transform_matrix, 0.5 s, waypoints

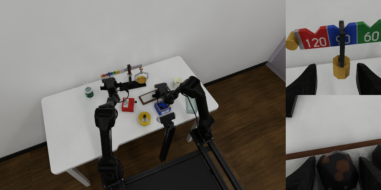R 415 -207 32, 78 -13 -62, -16 -99 0, 40. L 563 115 157, 96 -14 -26, -14 -99 0, 39. Camera -316 243 1181, 53 -23 -81, -40 -92 0
right matrix: 0.610 -0.159 0.776 0.415 -0.096 -0.987 -0.127 -0.207 0.786 0.003 -0.618 0.032; gripper: 0.040
left matrix: 0.254 -0.143 0.956 0.563 -0.037 -0.990 -0.138 0.115 0.966 -0.001 -0.257 0.157; gripper: 0.039

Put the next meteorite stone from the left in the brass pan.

right matrix: 0.583 -0.152 0.798 0.426 -0.100 -0.988 -0.116 -0.195 0.806 -0.012 -0.591 0.072; gripper: 0.022
left matrix: 0.256 -0.144 0.956 0.563 -0.038 -0.990 -0.139 0.115 0.966 0.000 -0.259 0.157; gripper: 0.040
